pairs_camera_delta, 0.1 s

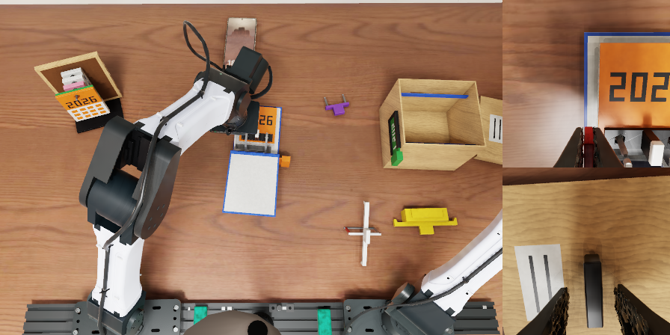R 598 -81 929, 4 10 99, 97 22 -6, 34. L -34 -94 917, 2 11 99, 100 8 -3, 6. Camera 883, 0 -34 -94

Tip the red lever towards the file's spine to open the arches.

R: position x=+5 y=-13 z=-31 rotation rx=+1.7 ry=+1.9 rz=-0.6 grip=+1 | L: position x=+1 y=+0 z=-16 rotation rx=+8.7 ry=-0.2 rz=+0.2 grip=-6
